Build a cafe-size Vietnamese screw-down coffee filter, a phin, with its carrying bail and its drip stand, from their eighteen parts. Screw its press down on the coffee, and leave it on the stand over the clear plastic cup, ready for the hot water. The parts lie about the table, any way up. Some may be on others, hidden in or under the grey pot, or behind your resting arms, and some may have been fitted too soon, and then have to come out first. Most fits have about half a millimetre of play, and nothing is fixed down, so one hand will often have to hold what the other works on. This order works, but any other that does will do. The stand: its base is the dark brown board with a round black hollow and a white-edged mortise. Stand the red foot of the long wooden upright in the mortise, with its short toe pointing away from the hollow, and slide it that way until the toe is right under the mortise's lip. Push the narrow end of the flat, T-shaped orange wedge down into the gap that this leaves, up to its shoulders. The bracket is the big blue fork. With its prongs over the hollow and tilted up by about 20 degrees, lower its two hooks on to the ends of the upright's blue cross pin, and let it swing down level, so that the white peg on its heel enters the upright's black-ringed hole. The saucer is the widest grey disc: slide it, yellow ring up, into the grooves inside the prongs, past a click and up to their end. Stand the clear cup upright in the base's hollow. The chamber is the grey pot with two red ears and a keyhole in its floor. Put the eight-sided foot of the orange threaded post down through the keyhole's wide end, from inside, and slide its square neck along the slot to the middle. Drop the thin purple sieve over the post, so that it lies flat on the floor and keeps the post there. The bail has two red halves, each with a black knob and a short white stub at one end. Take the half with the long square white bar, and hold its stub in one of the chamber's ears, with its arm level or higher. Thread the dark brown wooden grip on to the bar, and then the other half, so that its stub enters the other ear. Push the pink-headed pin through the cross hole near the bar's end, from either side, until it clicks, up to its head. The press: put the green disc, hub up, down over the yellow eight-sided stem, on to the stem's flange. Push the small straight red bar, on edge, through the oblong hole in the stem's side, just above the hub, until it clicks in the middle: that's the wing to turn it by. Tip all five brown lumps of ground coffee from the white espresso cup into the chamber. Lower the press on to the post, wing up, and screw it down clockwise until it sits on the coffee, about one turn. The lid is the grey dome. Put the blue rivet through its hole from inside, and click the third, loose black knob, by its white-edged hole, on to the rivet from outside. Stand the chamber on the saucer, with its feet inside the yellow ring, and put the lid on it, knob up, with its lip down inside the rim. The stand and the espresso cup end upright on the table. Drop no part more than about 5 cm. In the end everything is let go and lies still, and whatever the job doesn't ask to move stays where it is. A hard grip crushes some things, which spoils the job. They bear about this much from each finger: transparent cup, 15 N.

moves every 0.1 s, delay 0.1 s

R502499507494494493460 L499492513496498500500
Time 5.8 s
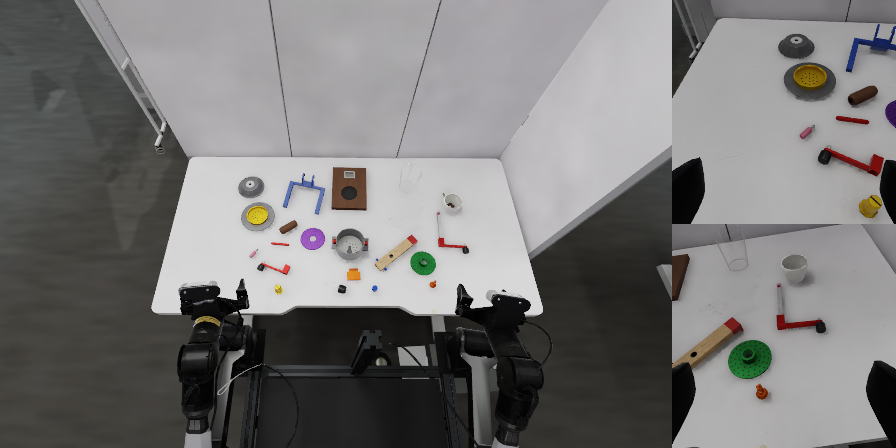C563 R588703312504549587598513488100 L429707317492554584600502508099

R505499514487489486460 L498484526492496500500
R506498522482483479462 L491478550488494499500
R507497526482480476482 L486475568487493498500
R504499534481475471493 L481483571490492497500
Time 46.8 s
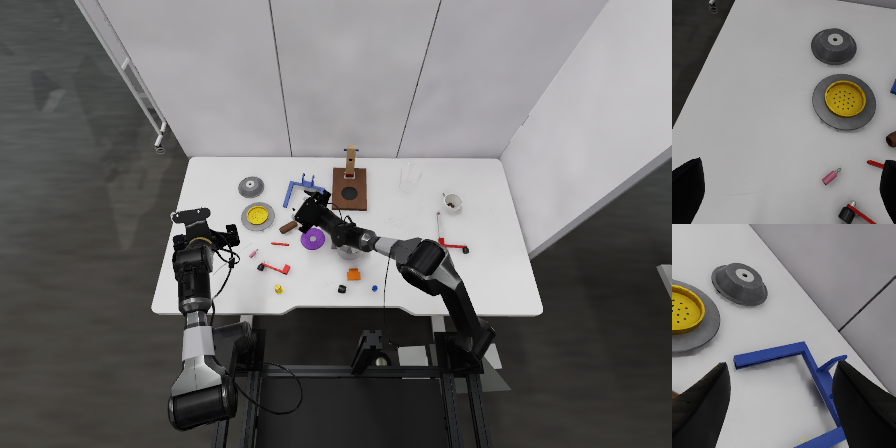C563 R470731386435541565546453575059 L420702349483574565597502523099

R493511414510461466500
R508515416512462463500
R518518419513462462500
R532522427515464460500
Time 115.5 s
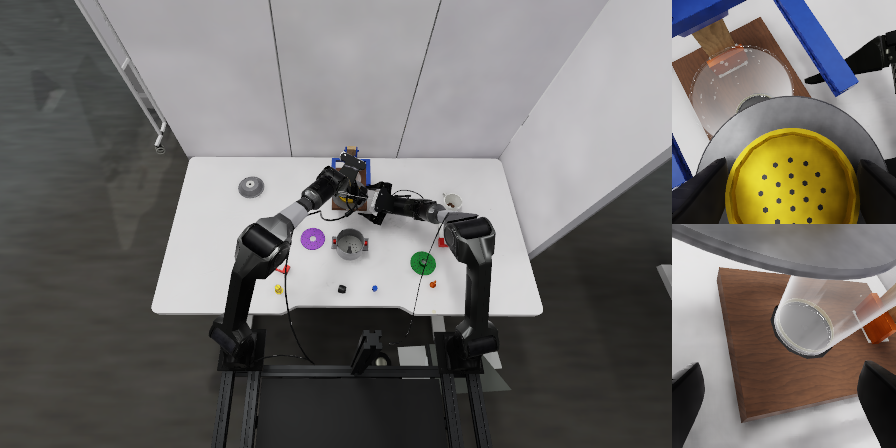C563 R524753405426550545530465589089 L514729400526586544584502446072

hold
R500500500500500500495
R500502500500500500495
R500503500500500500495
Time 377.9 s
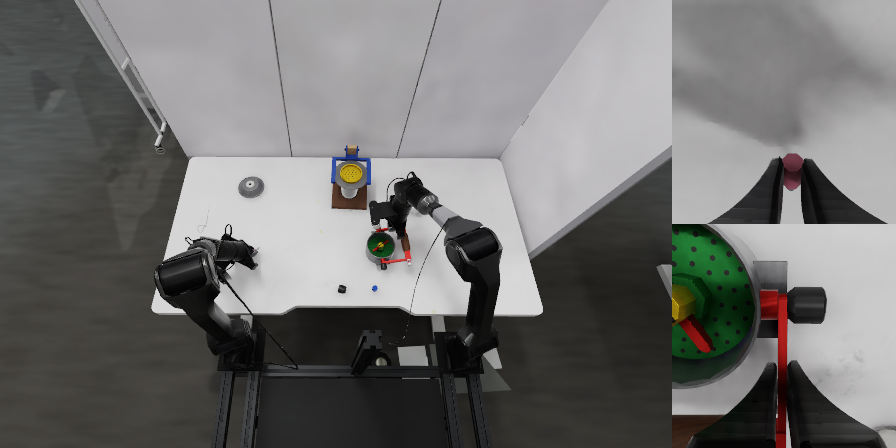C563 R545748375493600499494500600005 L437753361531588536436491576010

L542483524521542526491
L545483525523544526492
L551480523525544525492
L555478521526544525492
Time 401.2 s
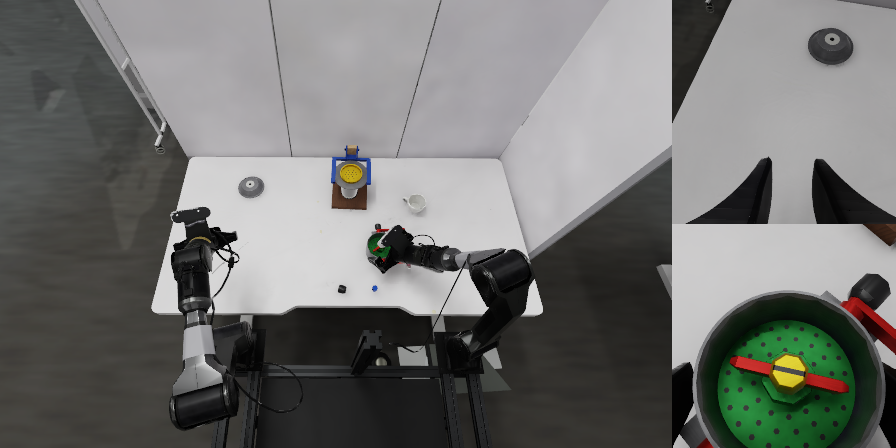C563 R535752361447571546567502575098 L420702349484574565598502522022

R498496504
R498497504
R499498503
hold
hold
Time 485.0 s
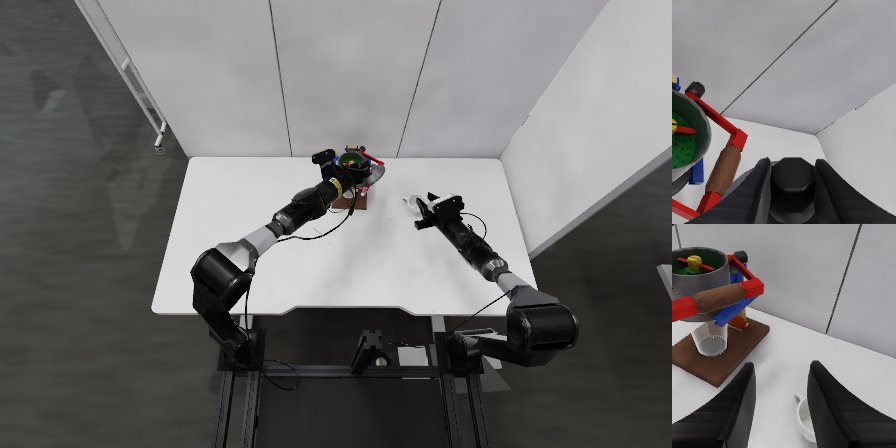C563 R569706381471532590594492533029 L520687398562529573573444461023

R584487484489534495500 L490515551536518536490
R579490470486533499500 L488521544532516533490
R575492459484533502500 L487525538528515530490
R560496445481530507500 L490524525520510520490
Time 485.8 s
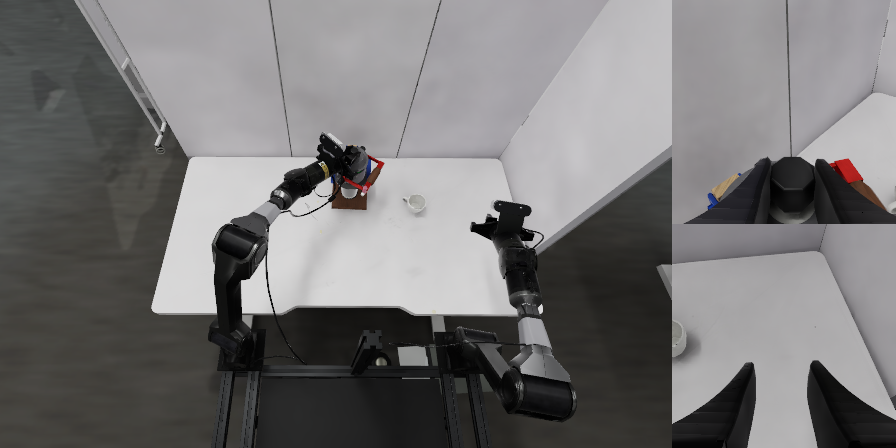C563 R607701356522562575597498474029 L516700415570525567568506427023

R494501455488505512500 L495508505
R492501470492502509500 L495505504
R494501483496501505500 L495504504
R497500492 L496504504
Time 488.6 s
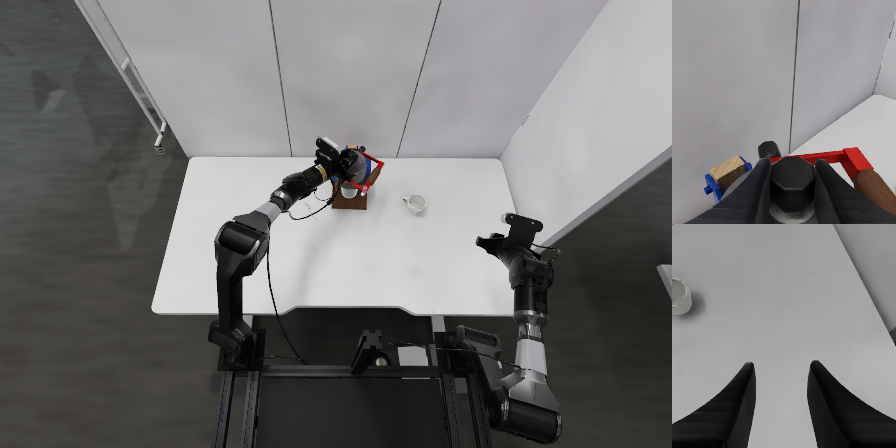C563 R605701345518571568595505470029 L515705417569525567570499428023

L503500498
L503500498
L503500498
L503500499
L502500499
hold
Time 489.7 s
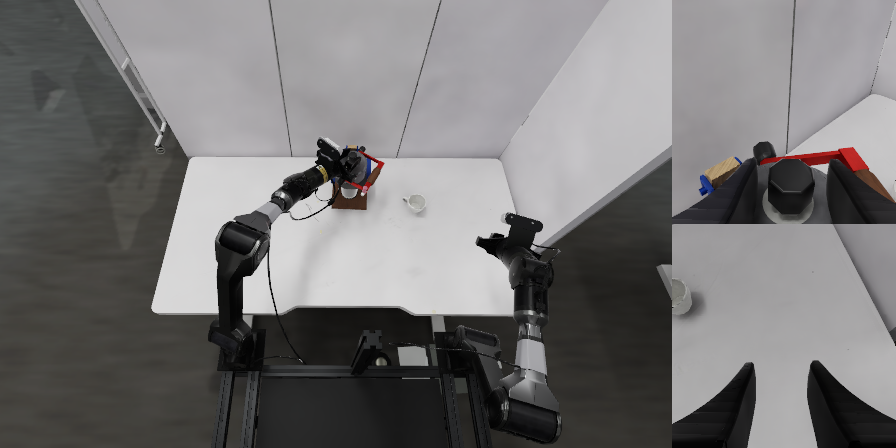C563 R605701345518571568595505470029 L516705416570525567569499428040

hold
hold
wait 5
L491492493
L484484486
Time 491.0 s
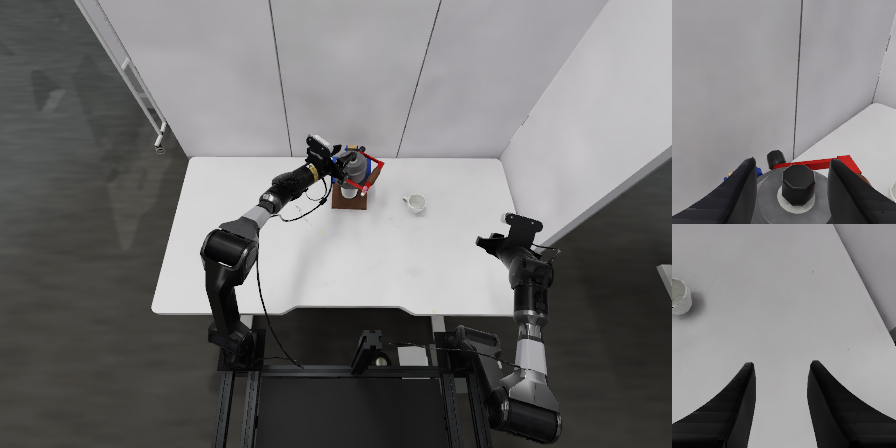C563 R605701345518571568595505470029 L504693412566522572574501432040

L416483503499473506500
L412486501498471506500
L411491493496471506500
L411494488495471506500
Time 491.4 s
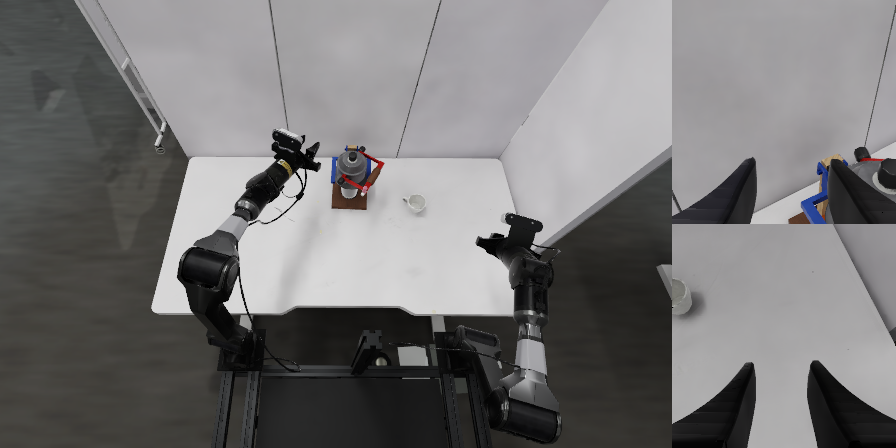C563 R605701345518571568595505470029 L477684413540524588590506457040

L414500478493472506500
L415504472491473505500
L418510463489474504500
L421514457487474503500
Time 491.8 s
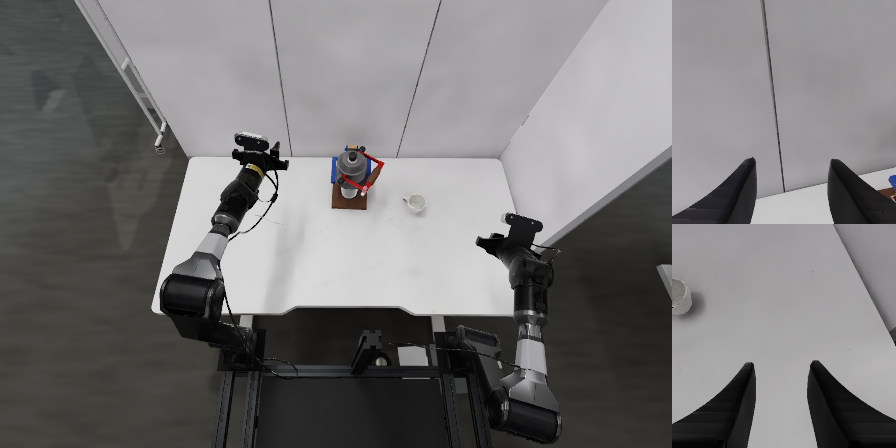C563 R605701345518571568595505470029 L450681405512530595598510485040

L429520448484476502500
L435524441482478500500
L446531434479481498500
L454535429478483497500
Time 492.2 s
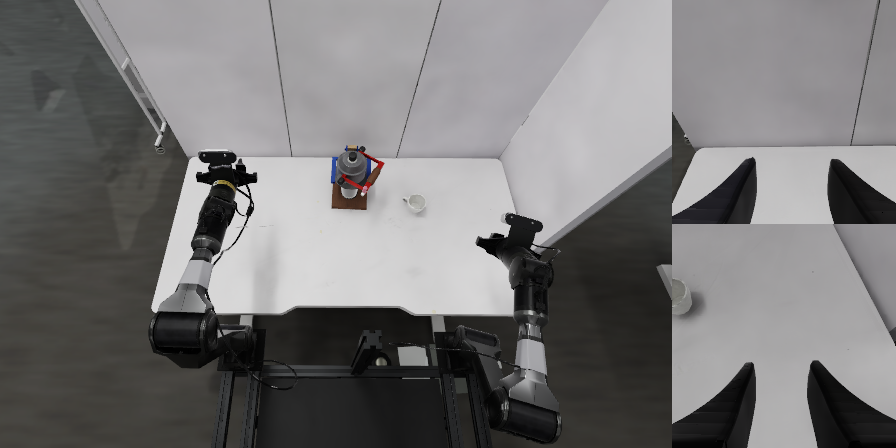C563 R605701345518571568595505470029 L427684388487544589599510509040

L468539427478486495500
L479541427478489493500
L491538436480493492500
L499535445483496492500
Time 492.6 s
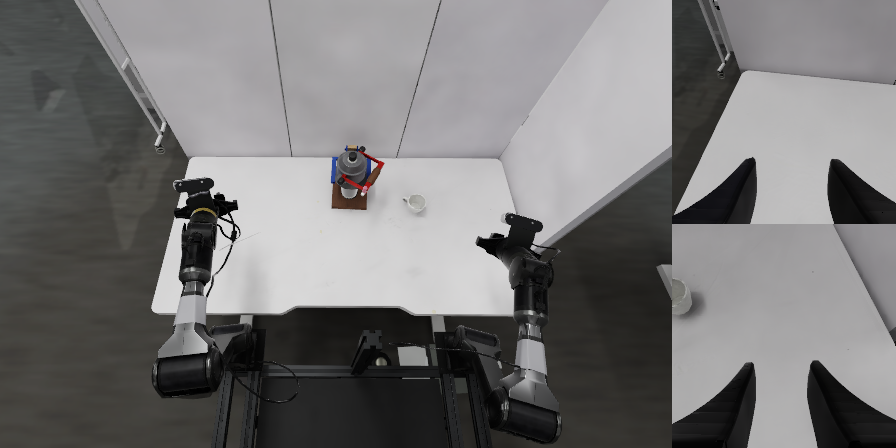C563 R605701345518571568595505470029 L418693365478561576597507522040

L506532452485499492500
L510531455486500492500
L509523470489501494500
L506516483493501496500
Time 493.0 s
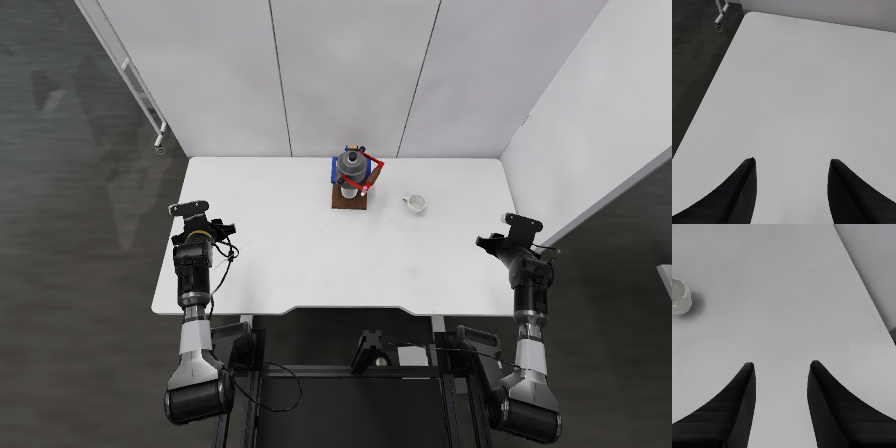C563 R605701345518571568595505470029 L419700351482571567597503524040

L503511493496501498500
L502509496497501499500
L502509497497501499500
L502508497497501499500
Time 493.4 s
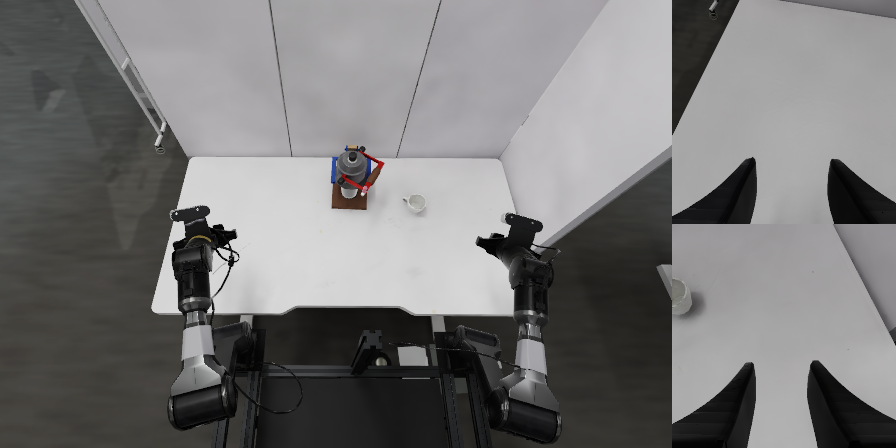C563 R605701345518571568595505470029 L420700350483572567597502523040

L501507497497501499500
L501505498
L501503499
hold
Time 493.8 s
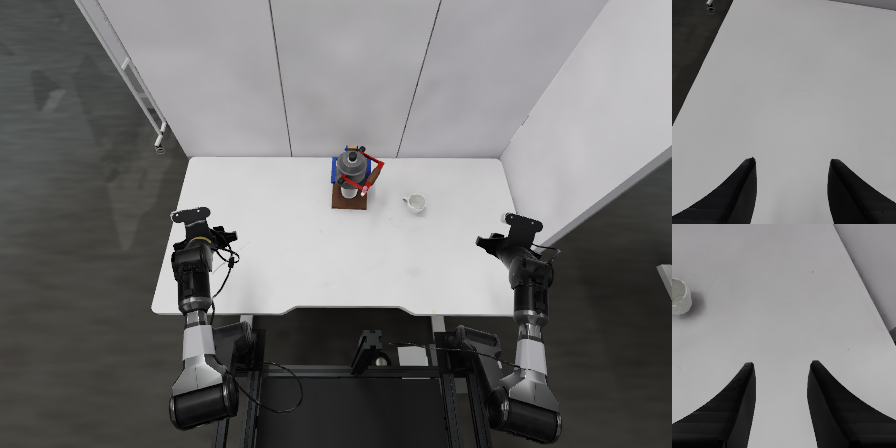C563 R605701345518571568595505470029 L420702350484574565597502522040

hold
hold
hold
hold
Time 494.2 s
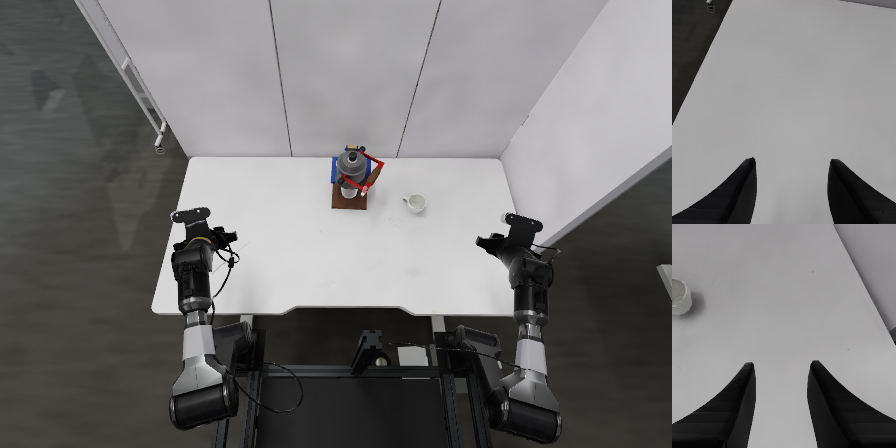C563 R605701345518571568595505470029 L420702349484574565597502522040

hold
hold
hold
hold
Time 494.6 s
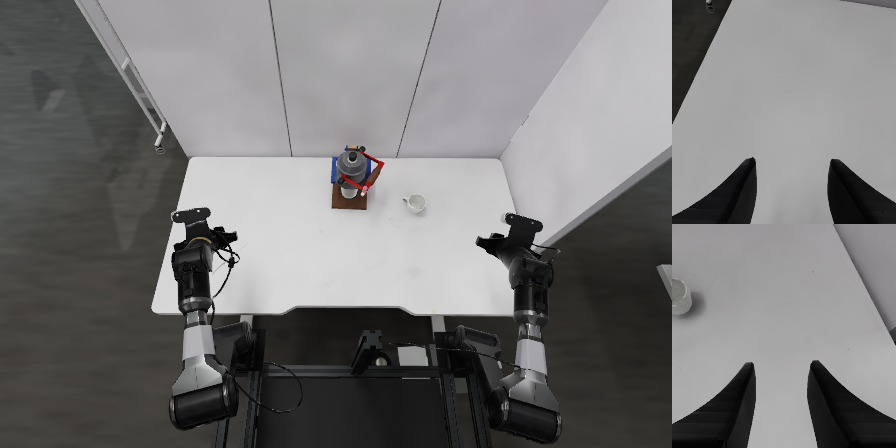C563 R605701345518571568595505470029 L420702350484574565598502522040

hold
hold
hold
hold
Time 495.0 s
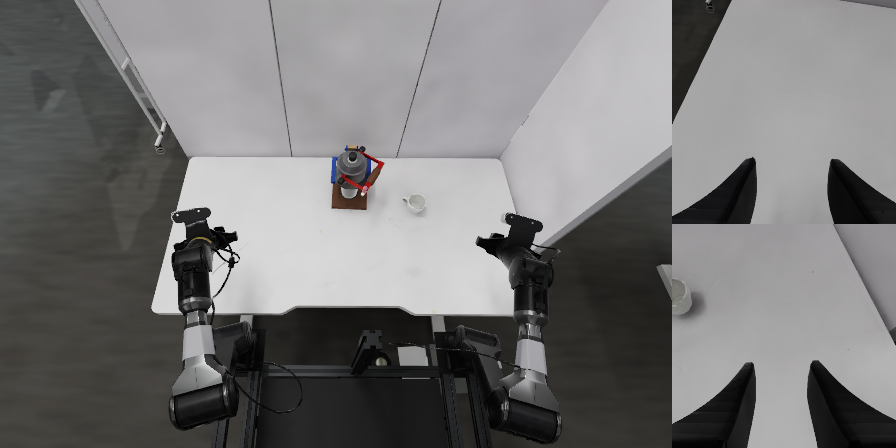C563 R605701345518571568595505470029 L420702350484574565598502522040

done
